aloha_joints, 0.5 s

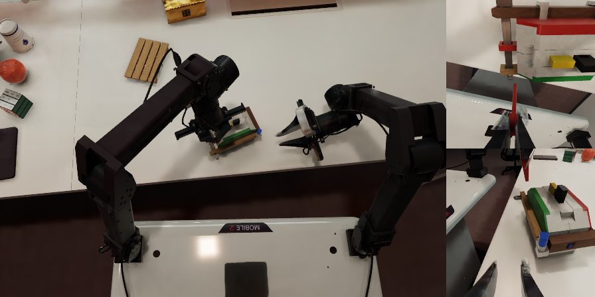R joints 7 112 63 -58 -71 -110, 269 -109 85, -21 92 -32, 97 23 1, 21. L joints -38 107 99 -84 10 -59, 250 70 148, -18 -12 -98, 36 -93 5, 7. Camera -36 55 902, 33 0 -95, -3 -100 -1
[-0.667, 1.863, 1.735, -1.474, 0.169, -1.030, 0.08, 0.118, 1.954, 1.101, -1.004, -1.232, -1.915, 0.23]

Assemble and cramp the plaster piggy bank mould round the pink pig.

[-0.675, 1.866, 1.641, -1.417, 0.182, -1.049, 0.00, 0.118, 1.954, 1.101, -1.004, -1.232, -1.916, 0.25]
